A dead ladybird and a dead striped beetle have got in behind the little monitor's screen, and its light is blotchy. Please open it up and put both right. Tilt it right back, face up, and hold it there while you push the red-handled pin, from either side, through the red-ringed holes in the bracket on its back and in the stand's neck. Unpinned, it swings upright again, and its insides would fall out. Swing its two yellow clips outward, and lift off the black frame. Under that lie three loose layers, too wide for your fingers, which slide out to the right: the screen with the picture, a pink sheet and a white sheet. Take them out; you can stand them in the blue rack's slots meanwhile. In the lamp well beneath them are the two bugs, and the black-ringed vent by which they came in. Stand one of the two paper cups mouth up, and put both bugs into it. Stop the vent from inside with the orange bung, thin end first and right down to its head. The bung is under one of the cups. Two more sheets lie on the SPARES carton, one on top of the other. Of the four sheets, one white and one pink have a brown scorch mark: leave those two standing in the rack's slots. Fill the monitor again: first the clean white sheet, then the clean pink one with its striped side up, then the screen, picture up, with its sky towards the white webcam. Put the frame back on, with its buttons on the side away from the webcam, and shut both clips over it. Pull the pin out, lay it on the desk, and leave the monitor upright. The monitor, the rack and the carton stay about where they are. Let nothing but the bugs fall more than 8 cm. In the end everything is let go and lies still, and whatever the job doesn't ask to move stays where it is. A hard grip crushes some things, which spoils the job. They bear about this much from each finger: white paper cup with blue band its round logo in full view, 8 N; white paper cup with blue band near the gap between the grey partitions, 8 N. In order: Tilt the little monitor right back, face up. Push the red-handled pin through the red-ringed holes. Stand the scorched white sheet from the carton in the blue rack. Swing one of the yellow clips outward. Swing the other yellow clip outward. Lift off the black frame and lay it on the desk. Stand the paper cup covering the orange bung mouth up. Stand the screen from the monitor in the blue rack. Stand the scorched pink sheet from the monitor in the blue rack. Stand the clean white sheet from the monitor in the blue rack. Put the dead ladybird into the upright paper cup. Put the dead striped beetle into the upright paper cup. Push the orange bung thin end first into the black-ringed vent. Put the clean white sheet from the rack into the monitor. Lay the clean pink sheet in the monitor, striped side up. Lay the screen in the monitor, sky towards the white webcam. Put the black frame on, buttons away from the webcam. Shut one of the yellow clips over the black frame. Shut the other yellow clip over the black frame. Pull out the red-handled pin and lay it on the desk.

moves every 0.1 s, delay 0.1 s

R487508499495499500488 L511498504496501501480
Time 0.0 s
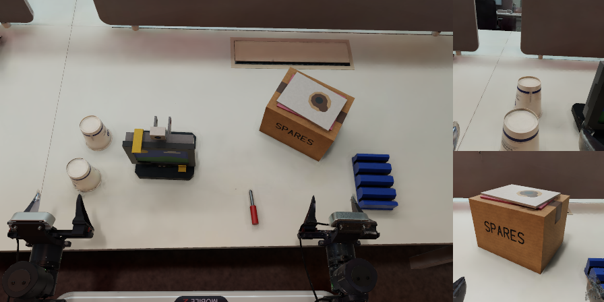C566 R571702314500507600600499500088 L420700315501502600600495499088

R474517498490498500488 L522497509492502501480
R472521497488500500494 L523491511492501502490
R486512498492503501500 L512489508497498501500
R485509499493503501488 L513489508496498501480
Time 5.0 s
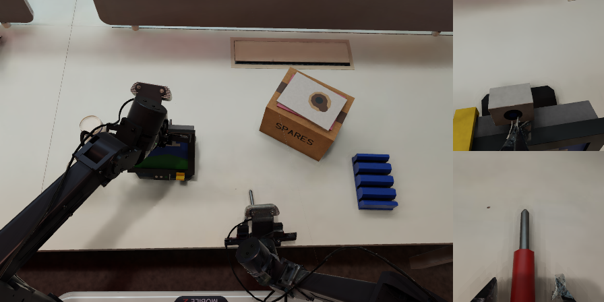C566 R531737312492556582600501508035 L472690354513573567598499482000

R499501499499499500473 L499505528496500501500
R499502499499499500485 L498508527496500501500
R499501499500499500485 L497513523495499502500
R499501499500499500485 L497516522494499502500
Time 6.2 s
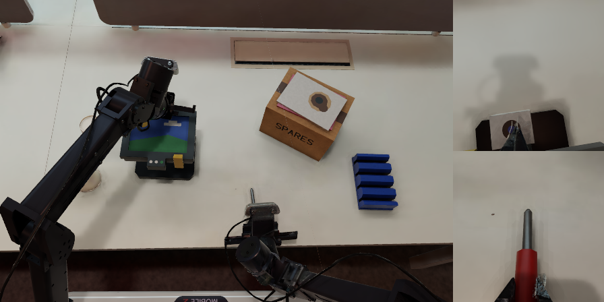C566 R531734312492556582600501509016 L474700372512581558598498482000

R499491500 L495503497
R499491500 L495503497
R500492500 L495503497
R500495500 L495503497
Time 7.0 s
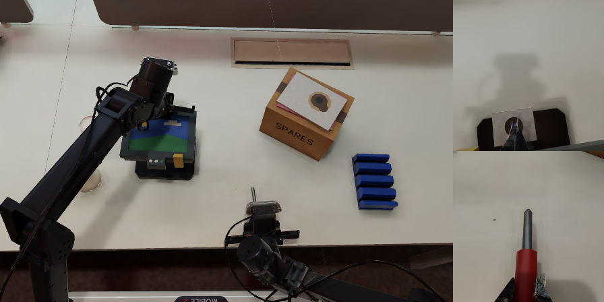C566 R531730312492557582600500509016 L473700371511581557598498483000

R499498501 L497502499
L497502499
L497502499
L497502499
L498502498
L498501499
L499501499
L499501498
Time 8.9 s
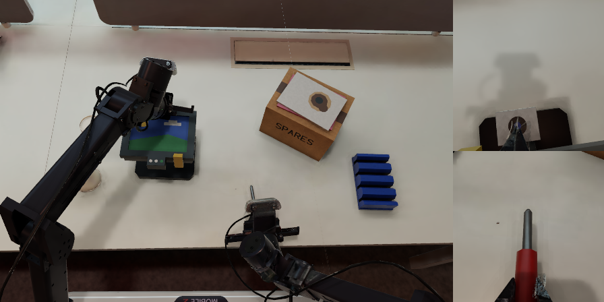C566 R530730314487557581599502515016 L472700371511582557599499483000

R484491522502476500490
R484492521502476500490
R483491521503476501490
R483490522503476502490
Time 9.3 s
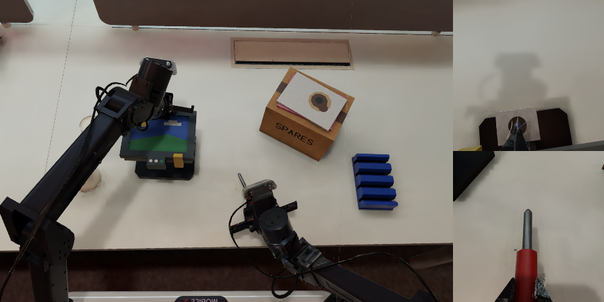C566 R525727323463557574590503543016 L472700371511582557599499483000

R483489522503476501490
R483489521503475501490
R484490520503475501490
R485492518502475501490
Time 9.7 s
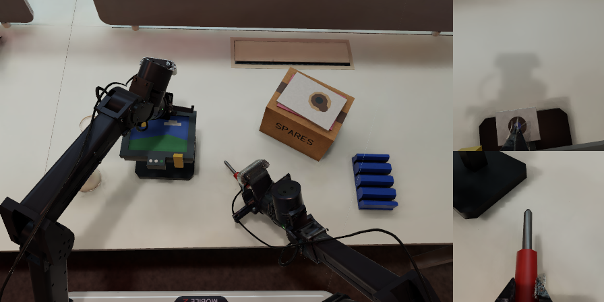C566 R520723332443554562574503567016 L472700371511582557599499483000

R485493517502476501490
R485494517502476501490
R485494517501476501490
R486493516501475502490
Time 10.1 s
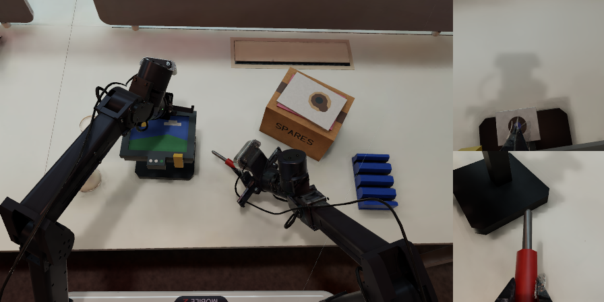C566 R515720341427553544553502585016 L472700371511582557599499483000

R487493514501475502490
R487494513501475502490
R487494513500476502490
R486495512500477502490
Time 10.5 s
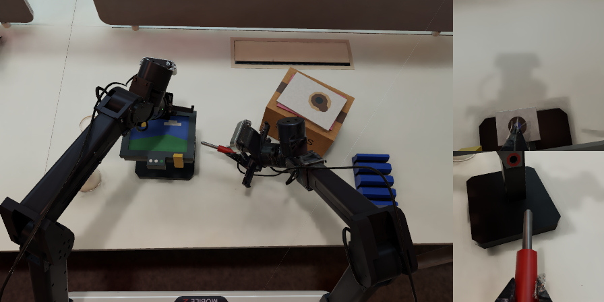C566 R511718349417551523527500596016 L472700371511582557599499483000

R486495511500477502490
R483496505499482502490
R482497499498488502490
R484497497498492502490
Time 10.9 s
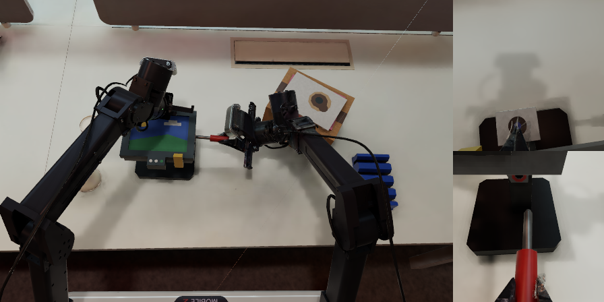C566 R506717355415551507508499600016 L472700371511582557599499483000

R485497496499495503490
R488498496499497503490
R488498497499498503490
R489498498498499503490
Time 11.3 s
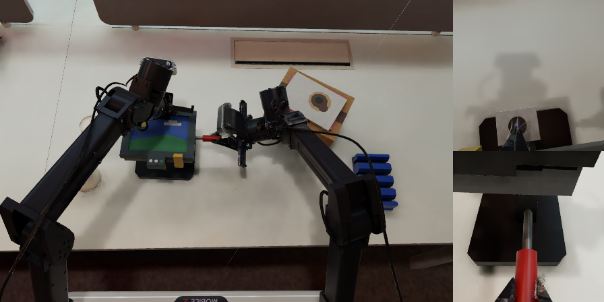C566 R502716354414551503504499600016 L472700371511582557599499483000

R490497498
R490497499
R490498499
R493499499
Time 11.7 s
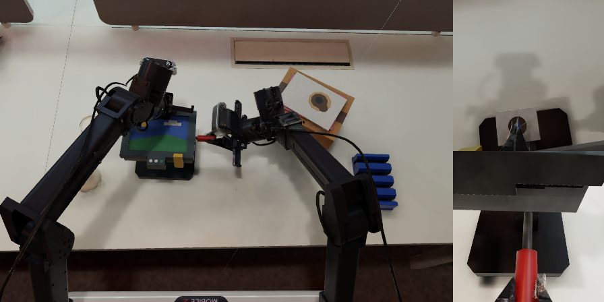C566 R499716354414550503503500600016 L472700371511582557599499483000

R497499499
hold
R499499499
R499499499
R499499499
R499499499
R499499499
R499499499
R499499499
R499498499
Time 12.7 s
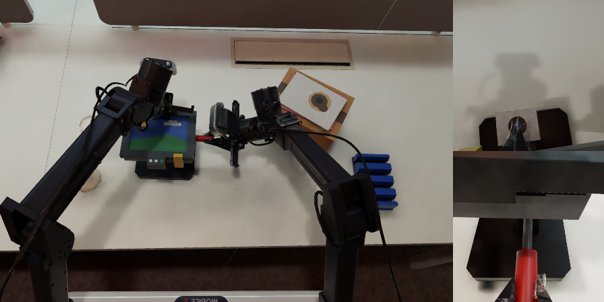C566 R498716354413550503503501600016 L472700371511582557599499483000

R499498499
hold
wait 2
R495500499500499500490
R492501499501498500490
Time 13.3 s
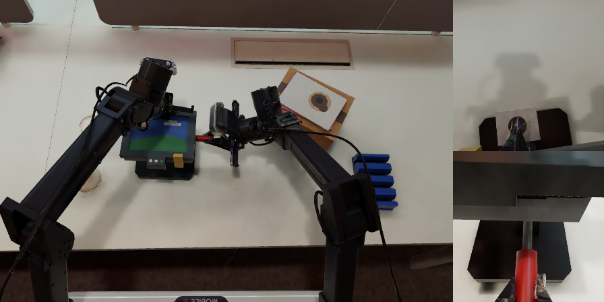C566 R497716354413549502503501600016 L472700371511582557599499483000

R489501499
R489501500501497500490
R489500502
R489501501501498500490
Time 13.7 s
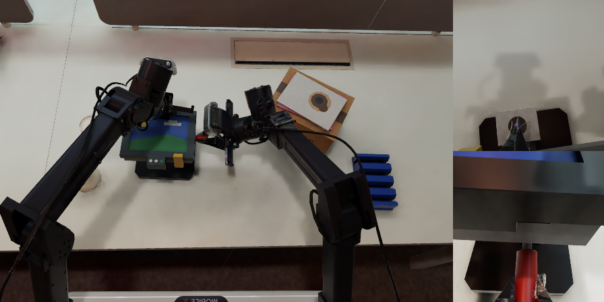C566 R493716354413549500500500600016 L472700371511582557599499483000

R487501500500499501490
R486500500
R486500499499501500490
R488500499499502500490
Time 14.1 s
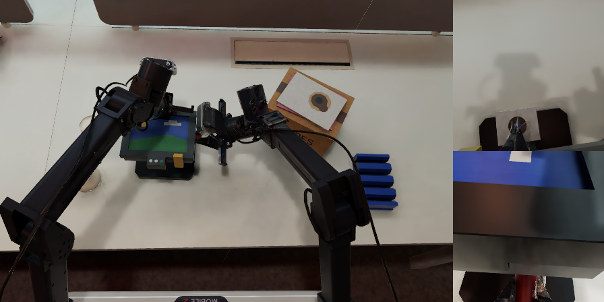C566 R489716354412548500499500600016 L472700371511582557599499483000

R489500499
R494500499
R494500499
R493500499500501501490
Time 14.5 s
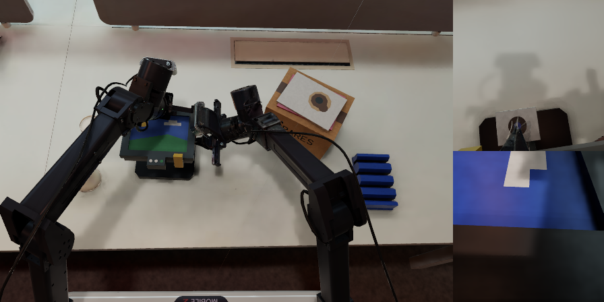C566 R486716354412548501501501600016 L472700371511582557599499483000

R491500499
R491500499500501500490
R494500499
R497500499
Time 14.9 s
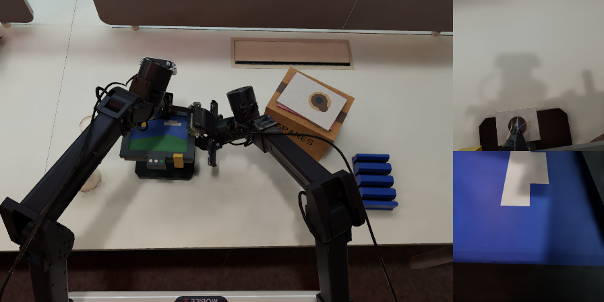C566 R484716354412548502502501600016 L472700371511582557599499483000

hold
hold
R499500499500500500519
R499500500500500500519
R499500500500500500514
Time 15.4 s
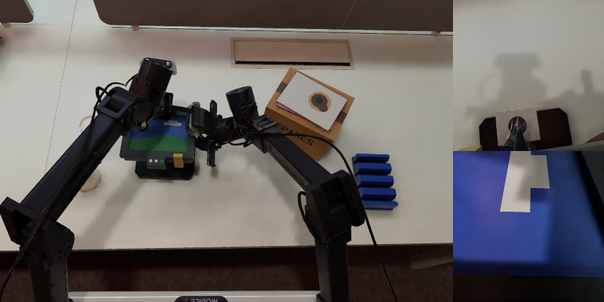C566 R483716354412548502503501600025 L472700371511582557599499483000

hold
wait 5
R513501499
R527501499
R534500498 L500488499
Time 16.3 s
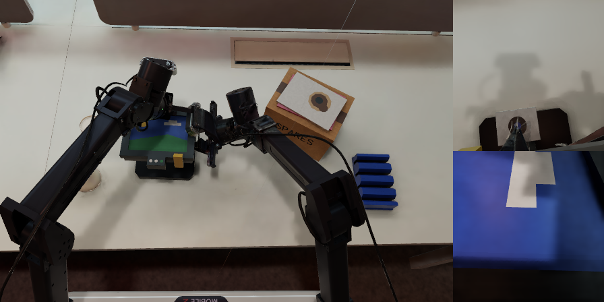C566 R486717353412548501502503600033 L472700371511582557599499483000

R533497499 L499476498
R524495499500504500500 L493470493500498500500
R518495500499508499500 L490466494502496498500
R514492504499512499500 L482469492504493497500
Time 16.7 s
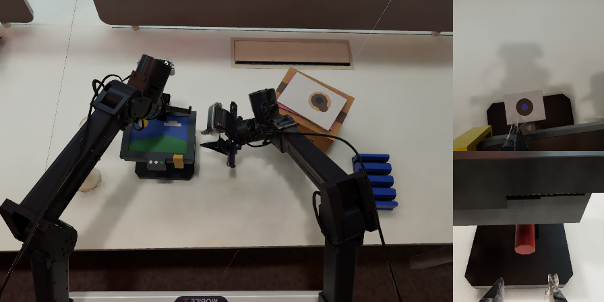C566 R496717354412548504506503600033 L470697367508586551599501483000

R512493508498514498500 L475472488505490497500
R510494509498513498500 L475475490505490498500
R510495509498514498494 L484483499506492498500
R511494509498516498494 L490491504507493497500
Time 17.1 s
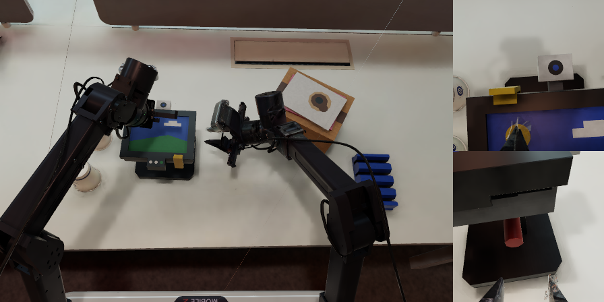C566 R500714356415550517523506597031 L461694358502588547600503492000

R512493510498518498493 L496490509508495497500
R512492510498518498500 L501482514510497496500
R512493510498518497495 L501480514510497497500
R511493510498518497500 L502481514510497497500
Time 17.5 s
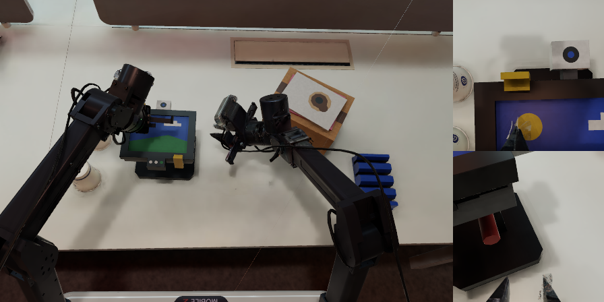C566 R503712360422553533543508590024 L460696357501589546600503494000

R512493510498518498495 L502481514510498497500
R513494510498518498500 L502481514509498496500
R513494510497518498500 L502481514509498496500
R513493509498518498500 L502481514509498496500
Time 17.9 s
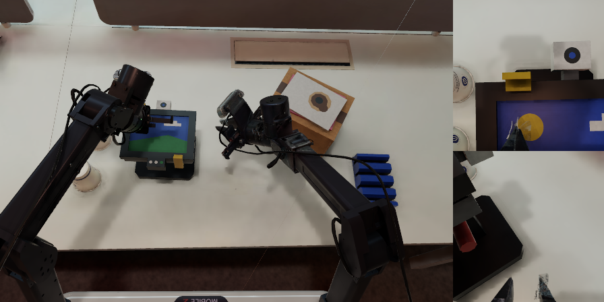C566 R506710363430556545559510580020 L459696357500589546600503494000

R514492509497520497494 L503481514509498496500
R516492510497521497494 L504481513509498496500
R517492511496523497494 L504481513509498496500
R519491513497524497500 L503481513509498497500
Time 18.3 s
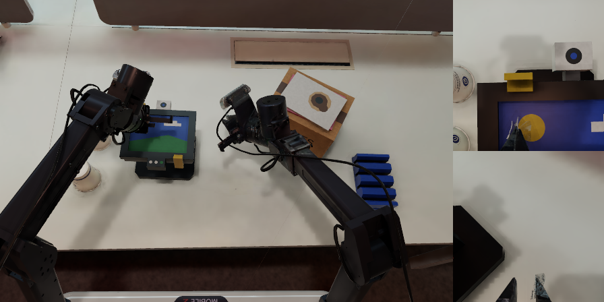C566 R510708366444560557576511564014 L459696357500589546600503494000

R519491512497523497500 L503481514509498497500
R520491511497522497500 L503481514509498497500
R520492511497522498500 L503481513509498497500
R520494512497521497500 L503481514509498496500
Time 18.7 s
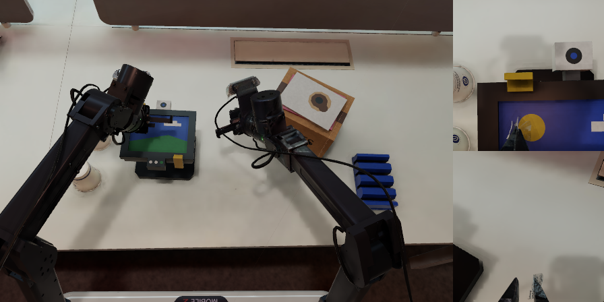C566 R516705371462564567591510541012 L459696357500589546600503494000

R520497511496520497495 L503481514509498496500
R521498510496519497495 L503481514509498496500
R521498510497518497500 L504481513509498496500
R520497510497518497500 L504481513509498496500
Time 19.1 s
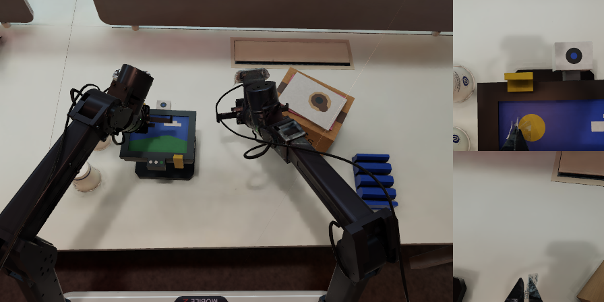C566 R521703375479568571598510519005 L459696357500589546600503494000

R521498510497517497495 L504481514509498496500
R521498510498516496495 L504481514509499497500
R521499510498514496500 L504481513509499497500
R522498510498514497500 L503481513509498496500
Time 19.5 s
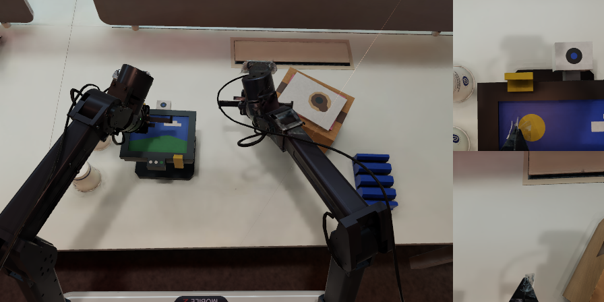C566 R526701380495570571600508499000 L459696357500589546600503494000

R524498511498514497500 L503481514509498496500
R526498512498514497500 L504481514509498496500
R528499513497514496500 L504481513509498496500
R528499512497514496500 L504481513509498496500
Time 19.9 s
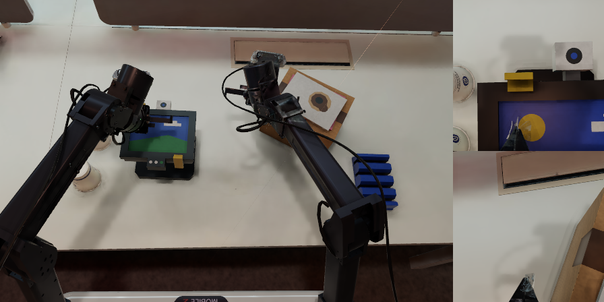C566 R533700386506572569599507484000 L459696357500589546600503494000

R526500510498513496500 L504481514509499497500
R517500505499508497500 L503481514509498497500
R515499504499507497500 L503481514509498496500
R515498505499507497500 L503481514509498496500
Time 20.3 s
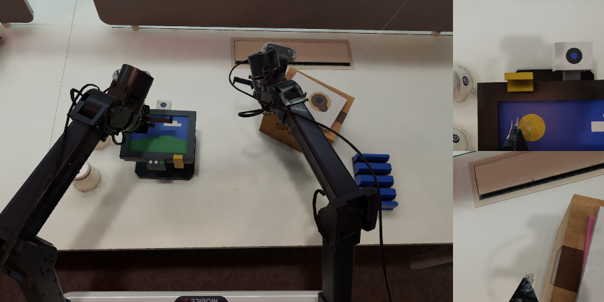C566 R538700389514574566597505475000 L459696357500589546600503494000

R516499505499507497500 L504481513509498496500
R516500503499507496500 L504481514509498496500
R515499503499507496500 L504481514509499497500
R514499503499506497500 L504481514509499497500
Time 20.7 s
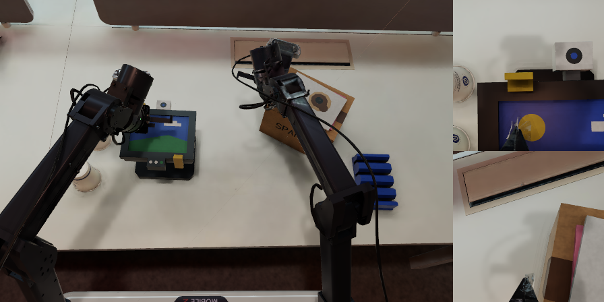C566 R542700392518574564595504469000 L459696357500589546600503494000

R513499503499506497500 L503481513509498496500
R513499502499505497500 L503481513509498496500
R511500500500504497500 L504481514509498496500
R508499499500503497500 L504481514509498496500
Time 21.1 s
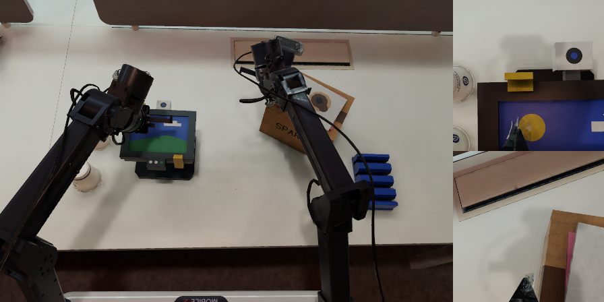C566 R543700393521575563594503465000 L459696357500589546600503494000

R507499500500503497500 L504481514509498496500
R507498500501502497500 L504481514509498497500
R507499499500502497500 L504481513509499497500
R507498499500502497500 L503481514509498497500
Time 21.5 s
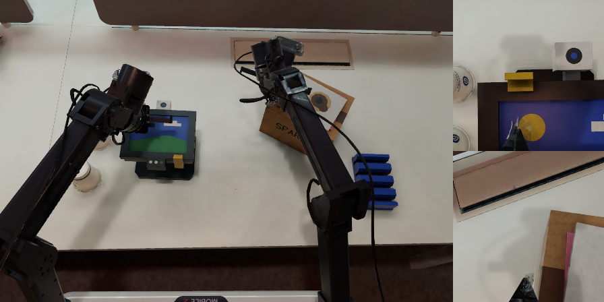C566 R543700393521575563594503465000 L459696357500589546600503495000

R507496500501502497500 L503481514509498496500
R507499499501502497500 L503481514509498496500
R507499499500502497500 L504481514509498497500
R507496500501502497500 L504481513509498496500
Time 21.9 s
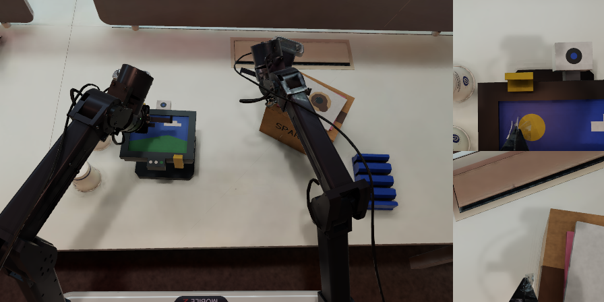C566 R543701393521575562594503465000 L459696357500589546600503495000

R507495500501502497500 L503481514509498497500
R507497500501502497500 L503482514509498497500
R506497500501502497500 L503482514509498497500
R500500500500500500500 L500500500500500500500
hold
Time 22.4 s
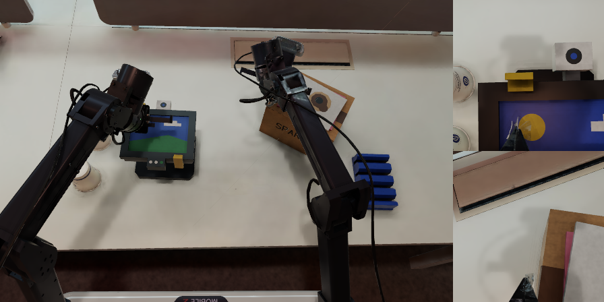C566 R543700393521575563594503465000 L459696356500589546600503494000

L501497502
R504499500 L501497502
R504499500 L501497502
R507501500 L501491502
R510503500499502498500 L501485502
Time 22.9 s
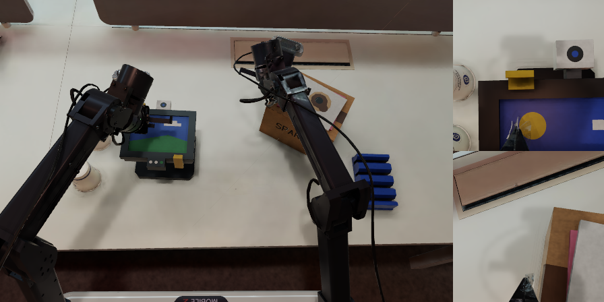C566 R543701393520576562594504466000 L459696356500589545600503494000

R512503499499503498500 L503482506504499498500
R512502499499503498500 L505478512509498496500
R509503498499502498500 L506479515510499495500
R508502497499502498500 L506479518512498495500
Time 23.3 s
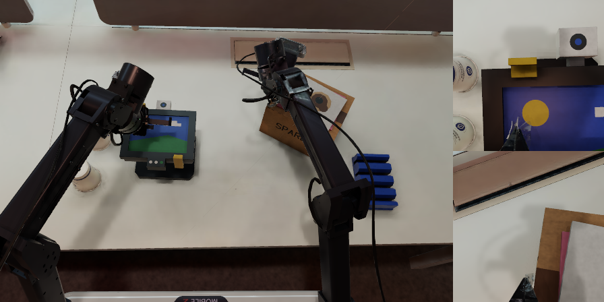C566 R545703393521576561593503464000 L458696354498591542600505494000

R509502496499502498500 L507477519514498494500
R510500496499502498500 L507476520515497493500
R509497497 L505477518513497494500
R508495496 L504479516511498496500
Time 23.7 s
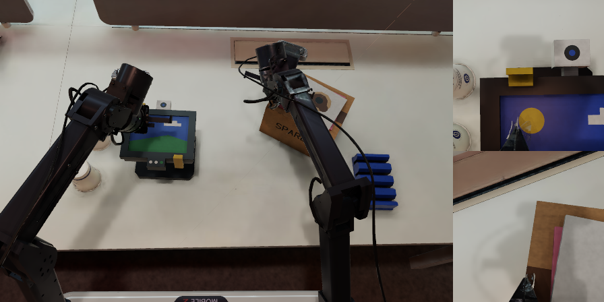C566 R547705392522578559593502463000 L459695356500589546600502495000

R509495495500502498500 L503481514509498497500
R509495496 L503481513509498497500
R508495497 L503481513509498497500
R506495498 L503481513509499497500
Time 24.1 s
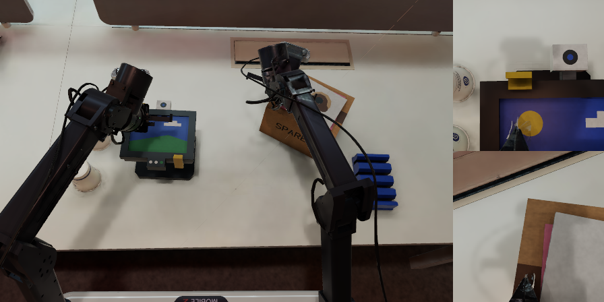C566 R548705391523578558593501462000 L459694357501588547600502495000

R505495499 L503482513509499497500
R505495499 L503482513509498497500
R505495499 L503481513509498497500
R505495499 L503481513509498497500
R505495499 L503481513509498497500
R505495499 L503481513509499497500
R505495499 L503481513509499497500
R504496499 L503481513509498497500
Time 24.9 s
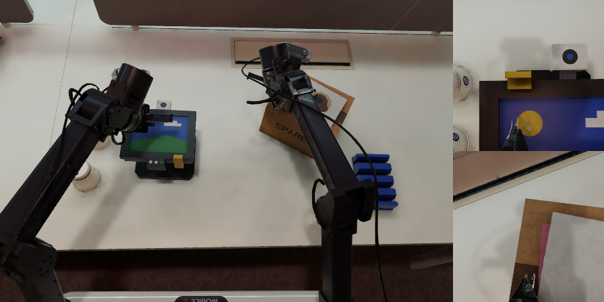C566 R549704391523578558593501462000 L459694356501588547600502495000

R503498499 L503481513509498496500
L503481513509498496500
L503481513509499497500
R500500500 L500500500500500500500
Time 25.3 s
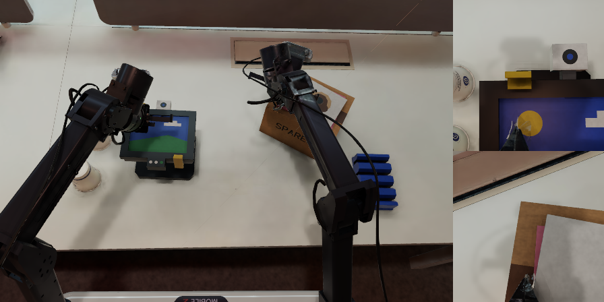C566 R549704390524577559592501461000 L459694356501588547600502495000

hold
L502496504
L504491508505500498500
L504491508505500498500
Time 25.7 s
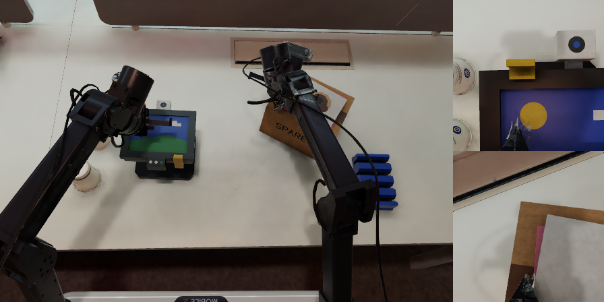C566 R549704390524577559592501461000 L459696354499590544600504495000

R505500497499501500500 L504484513508499496500
R509501494 L506478518511498495500
R514501490498502500500 L506479517511499495500
R517502488497503499500 L506480516510499495500
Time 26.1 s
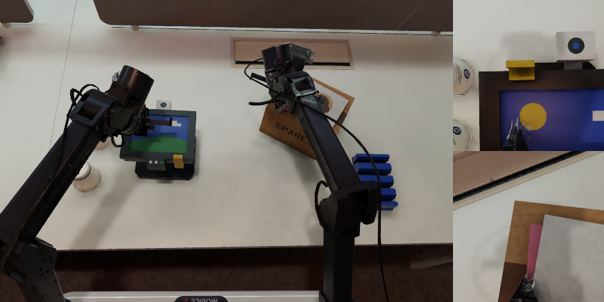C566 R551703389525577558592500460000 L459696355499590544600503495000

R516503488496503499500 L505481514509499496500
R514503489496502499500 L505481513509499496500
R512504490496502500500 L505481513509499496500
R507504493 L504481514509499496500
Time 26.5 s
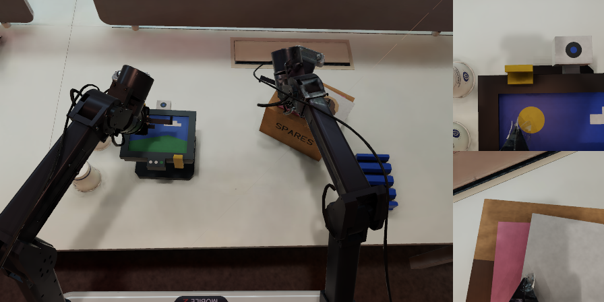C566 R557703386528578556590499457000 L459696355500589545600503495000

R505504494 L504481514509499496500
R505504493 L505481513509499496500
R506504493498501500500 L505481513509499496500
R506504494 L505481514509499496500
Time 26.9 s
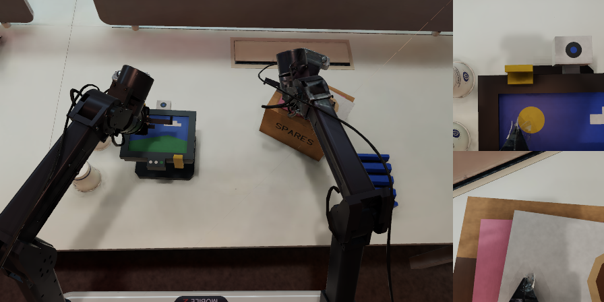C566 R559703384528579555590498456000 L459696355500589545600503495000

R506504494497501500500 L504481514509499496500
R505504495 L504481514509499496500
R503504496 L505481513509499496500
R501504497 L505481513509499496500
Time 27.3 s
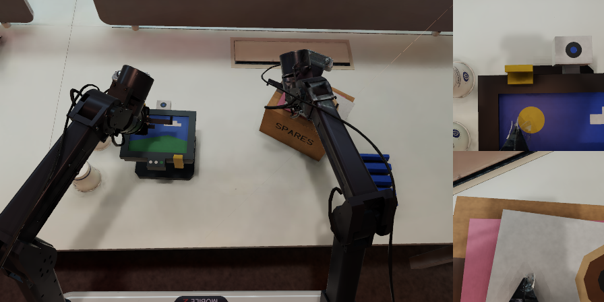C566 R561703383529579554589498455000 L459696355500589545600503495000

R501504497 L505481514509499496500
R501504497 L504481514509499496500
R501504497 L504481513509499496500
R501503497 L505481513509499496500
R501503497 L505481513509499496500
R501504498 L504481514509499496500
